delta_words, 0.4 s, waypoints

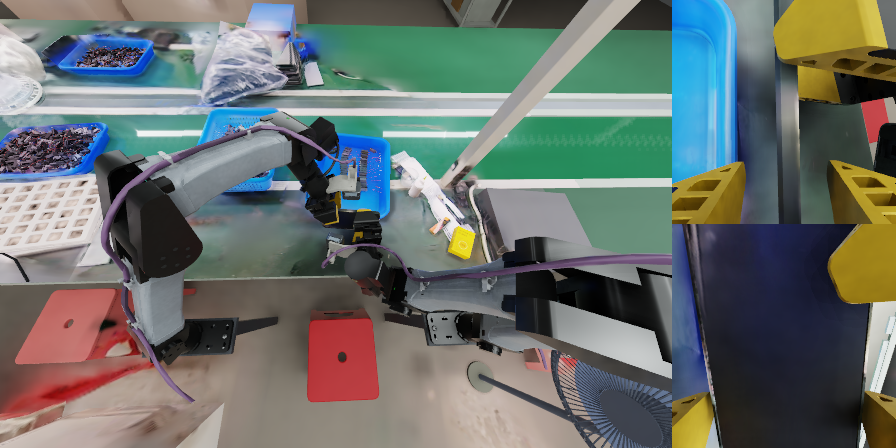R 76 473 220, -9 23 97, -2 -97 23, 81. L 11 454 241, 49 82 -30, -14 -26 -96, 45. Camera 560, 2 91 41, 100 -2 0

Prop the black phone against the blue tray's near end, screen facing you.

R tipaway 0 close 16 L right 2 up 11 away 2 tipaway 2 ccw 2 tipright 1 close 4
